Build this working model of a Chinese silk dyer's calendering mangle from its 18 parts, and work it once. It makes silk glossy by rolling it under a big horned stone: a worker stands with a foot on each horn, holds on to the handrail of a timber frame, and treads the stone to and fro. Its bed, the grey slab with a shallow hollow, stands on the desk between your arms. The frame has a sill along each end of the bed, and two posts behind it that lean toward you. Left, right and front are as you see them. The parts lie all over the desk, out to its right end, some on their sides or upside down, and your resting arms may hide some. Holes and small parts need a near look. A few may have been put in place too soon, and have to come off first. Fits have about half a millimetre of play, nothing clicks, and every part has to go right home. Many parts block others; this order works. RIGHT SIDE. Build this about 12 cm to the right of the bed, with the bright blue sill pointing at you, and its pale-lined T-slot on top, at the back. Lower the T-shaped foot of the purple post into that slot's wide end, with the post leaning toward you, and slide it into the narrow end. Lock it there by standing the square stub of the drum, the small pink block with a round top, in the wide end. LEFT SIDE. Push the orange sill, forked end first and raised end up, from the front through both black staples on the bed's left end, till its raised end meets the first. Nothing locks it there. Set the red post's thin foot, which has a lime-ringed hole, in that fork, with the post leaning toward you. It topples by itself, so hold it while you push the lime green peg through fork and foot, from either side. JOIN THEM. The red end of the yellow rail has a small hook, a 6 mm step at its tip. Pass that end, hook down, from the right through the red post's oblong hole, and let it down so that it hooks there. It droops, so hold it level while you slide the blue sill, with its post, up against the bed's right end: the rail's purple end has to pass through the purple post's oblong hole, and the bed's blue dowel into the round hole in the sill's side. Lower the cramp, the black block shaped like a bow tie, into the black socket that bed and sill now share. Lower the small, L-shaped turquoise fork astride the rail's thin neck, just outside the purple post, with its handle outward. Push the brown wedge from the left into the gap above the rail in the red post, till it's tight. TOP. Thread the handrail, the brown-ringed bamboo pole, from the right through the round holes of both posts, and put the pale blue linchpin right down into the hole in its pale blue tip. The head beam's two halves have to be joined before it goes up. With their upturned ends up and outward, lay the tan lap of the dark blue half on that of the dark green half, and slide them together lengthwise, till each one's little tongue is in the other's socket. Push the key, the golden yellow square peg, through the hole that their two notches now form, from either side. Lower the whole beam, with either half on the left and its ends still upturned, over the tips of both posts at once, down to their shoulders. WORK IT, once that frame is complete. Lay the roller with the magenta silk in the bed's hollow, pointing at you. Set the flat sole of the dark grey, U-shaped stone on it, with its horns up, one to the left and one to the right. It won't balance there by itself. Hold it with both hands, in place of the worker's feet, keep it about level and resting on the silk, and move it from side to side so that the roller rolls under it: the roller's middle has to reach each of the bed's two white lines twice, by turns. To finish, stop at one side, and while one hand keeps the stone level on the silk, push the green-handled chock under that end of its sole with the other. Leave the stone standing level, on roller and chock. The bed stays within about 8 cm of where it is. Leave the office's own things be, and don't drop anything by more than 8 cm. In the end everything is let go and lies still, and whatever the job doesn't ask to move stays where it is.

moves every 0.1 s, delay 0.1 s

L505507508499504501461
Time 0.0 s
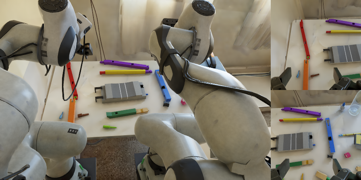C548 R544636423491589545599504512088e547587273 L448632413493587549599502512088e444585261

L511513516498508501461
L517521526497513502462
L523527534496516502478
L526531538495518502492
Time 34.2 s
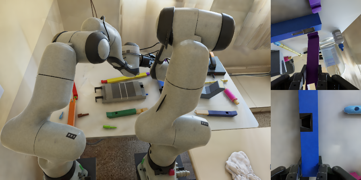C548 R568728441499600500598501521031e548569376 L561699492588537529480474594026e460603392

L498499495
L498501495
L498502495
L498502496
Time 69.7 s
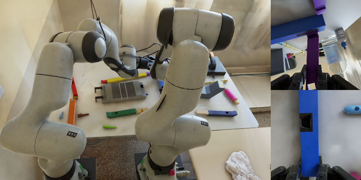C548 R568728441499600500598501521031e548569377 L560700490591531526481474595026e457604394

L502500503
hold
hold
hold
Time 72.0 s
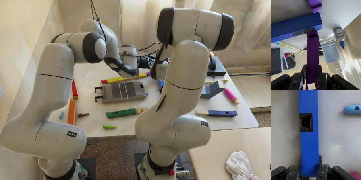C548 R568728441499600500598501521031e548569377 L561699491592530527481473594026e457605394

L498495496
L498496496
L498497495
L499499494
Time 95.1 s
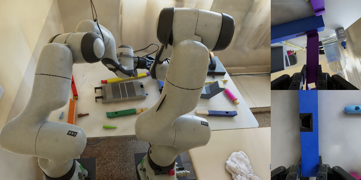C548 R568728441499600500598501521031e548569376 L559700490593527524482477596026e455606395

L500500500500500500490
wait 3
L501503498501499499490
L502505496501497499490
L502505497501497499490
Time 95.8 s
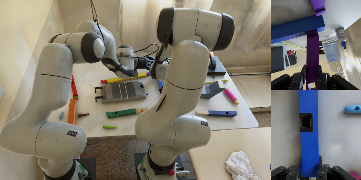C548 R568728441499600500598501521031e548569376 L559701490593527524482477596026e456606395

L502503497501497499490
L500502496501500499490
L499501495501502499490
L498502496501500499490
L496502496501498499490
L496502497501495499490
L495502499501493499490
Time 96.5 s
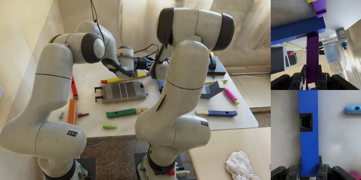C548 R568728441499600500598501521031e548569376 L559701490593527524482477596026e456607396

L495502500502496499490
L496500501502499499490
L496500502501502499490
L497501502501504499490
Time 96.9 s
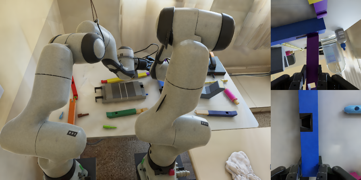C548 R568728441499600500598501521031e548569376 L559702490593527526480477595026e456607396

L499501502501501499490
L501500503501498499490
L502500501501495499490
L503498500501493499490
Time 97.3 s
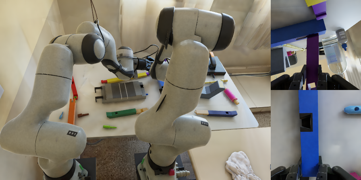C548 R568728441499600500598500521031e548569376 L559702490593527524482477596026e456608396

L502498498501495499490
L501498495502499500490
L498498496
R498500500 L496499497
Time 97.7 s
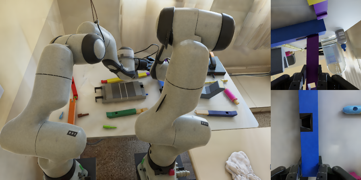C548 R568728441500600500598500520031e548569376 L560703491593526526480477595026e456608396

R498500500 L496499497
R498500500 L496499497
R498500500 L496499497
L496499497
L496499497
L496499497
L497499498
L498498498
L499496499
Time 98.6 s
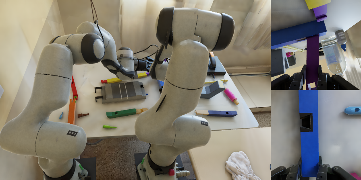C548 R567728442500600500598500521031e548569377 L558703490593527526481475595026e455608396

R502500499 L501495499
R502500499 L501495500
R502500499 L501495500
R502500499 L501495500
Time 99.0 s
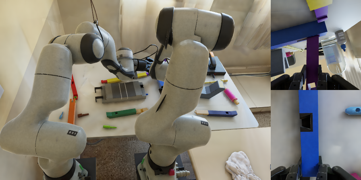C548 R567728442500600500598500521031e548569377 L558703490593526526480475595026e455608396

R502500499 L501496500
R502500499 L501497500
L500498500
hold
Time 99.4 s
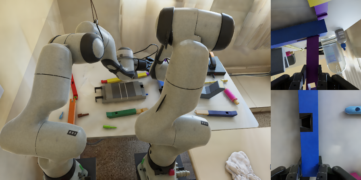C548 R567728441500600500598500521031e548569377 L559702490593526526480475595026e455607396

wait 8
R500500502 L499502501499500499490
R500500504 L498503502
R499500508 L498504502498500499490
R498500512 L498504503497500498490
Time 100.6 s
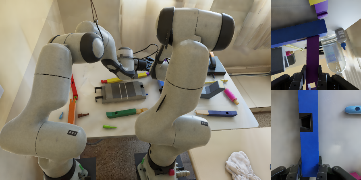C548 R567728441499600500598501521031e548569377 L559702490593526526480475595026e455607396

R498500515 L499505503497501498490
R498500518 L500505503497501498490
R499501521 L502506503497501498490
R499502523 L503506502497502499490
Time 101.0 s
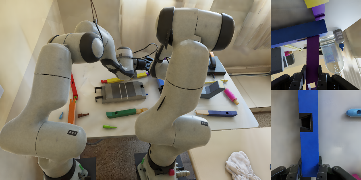C548 R566727442498600499598502522031e548569377 L557702491593526527479476595026e454607396

R499503524 L504507501496502499490
R499504525 L505508500496503499490
R500505524 L506510498496503499490
R500506525501502498490 L508511496496503499490
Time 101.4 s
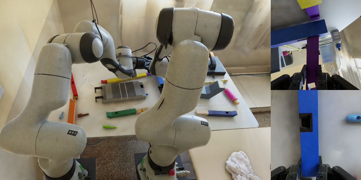C548 R566727445498600499597502522031e548569377 L556701493592526528477477595026e454607396

R500506525501502498490 L509511495496504499490
R499506526502502498490 L510512495496504499490
R500506525502503498490 L510512494496504499490
R500505523502503498490 L511513492496504499490
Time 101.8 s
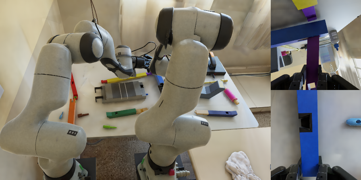C548 R566727446498600498597503523031e548570378 L555701495592526529477477594026e454607396

R500505521502503498490 L512513491496505499490
R500505521502503497490 L512513490496505499490
R500504520503503497490 L512513490496505499490
R500504520503503497490 L512513490496505499490
R500504520503502497490 L512513490496505499490
R500504520503502497490 L512513490496505499490
R500504521503502497490 L512515490497505500490
R499504521503502497490 L513517491498505501490
R499504522503502497490 L513517492500503502490
R499504522503502497490 L514517493501502502490
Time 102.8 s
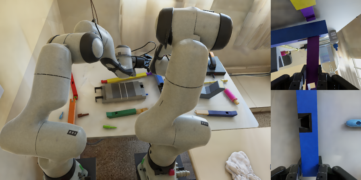C548 R566727447497600497597503522031e548570379 L555701495592526529476477594026e454607396

R499504523503502497490 L514517493
R499504523503503497490 L513515493
R499504521503502498490 L512513494498501500490
R499504519502502498490 L511512496496500499490
